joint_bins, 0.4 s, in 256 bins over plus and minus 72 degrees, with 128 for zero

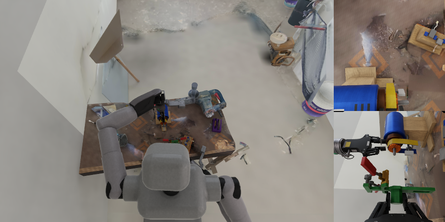R joints -35 25 -20 -108 91 13 24, 302 -25 133, 72 69 0, 0 1 -100, 22. L joints -92 19 103 -72 -29 53 -65, 494 53 179, 1 -7 -100, -100 -9 -1, 29. Camera -120 -3 1292, 52 3 -85, 1 -100 -3

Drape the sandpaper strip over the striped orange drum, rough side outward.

128 128 128 128 128 128 128 0 128 128 128 128 128 128 128 103
